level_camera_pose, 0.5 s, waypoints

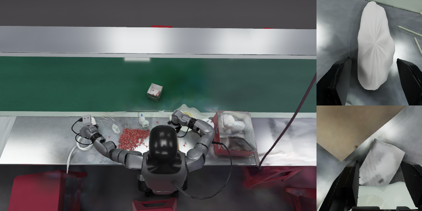R 110 1158 440, -7 99 -11, -76 2 64, 51. L -417 1156 458, -11 85 52, 97 -1 22, 55. Camera 1167, 1 88 47, 100 -1 0
R528790360493599489424502564051 L396789365489585552597499522055

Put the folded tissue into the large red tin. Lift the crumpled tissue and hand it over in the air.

R528790360493599489424502564022 L396788365489585552597499522013
